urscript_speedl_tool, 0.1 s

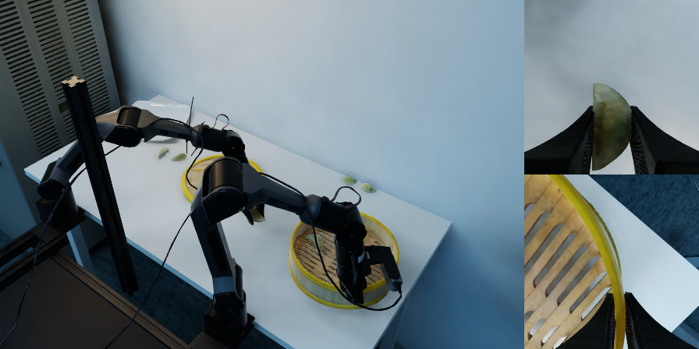R 201 873 651, 16 99 0, 5 -1 -100, 8. L -16 922 938, 29 92 -26, -85 12 -51, 27. Camera 978, 0 63 77, 100 0 0

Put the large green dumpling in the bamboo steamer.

speedl(in_tool([0.000, 0.000, 0.000, 0.00, 0.00, 0.00]), a=5) # right
rq_move(255) # right
speedl(in_tool([-0.004, 0.000, 0.006, 0.00, 0.00, 0.00]), a=5) # left
rq_move(254) # left
